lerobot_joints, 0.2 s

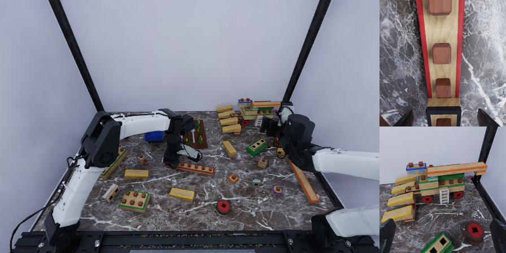R joints 21 72 29 33 25 5, 386 -347 216, 98 -13 -15, -13 -99 -2, 95. L joints -48 134 112 -68 -1 57, 315 76 33, 0 0 -100, -98 22 0, 67. Camera -179 3 660, 76 1 -65, 0 -100 -1
{"right_j1.pos": 20.6, "right_j2.pos": 71.6, "right_j3.pos": 29.5, "right_j4.pos": 32.9, "right_j5.pos": 25.0, "right_j6.pos": 4.7, "right_grip.pos": 100, "left_j1.pos": -47.9, "left_j2.pos": 134.0, "left_j3.pos": 112.0, "left_j4.pos": -68.4, "left_j5.pos": -0.9, "left_j6.pos": 57.3, "left_grip.pos": 70}

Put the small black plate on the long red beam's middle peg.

{"right_j1.pos": 20.6, "right_j2.pos": 71.6, "right_j3.pos": 29.5, "right_j4.pos": 32.9, "right_j5.pos": 25.0, "right_j6.pos": 4.7, "right_grip.pos": 98, "left_j1.pos": -47.8, "left_j2.pos": 133.7, "left_j3.pos": 111.5, "left_j4.pos": -68.2, "left_j5.pos": -0.6, "left_j6.pos": 57.3, "left_grip.pos": 65}
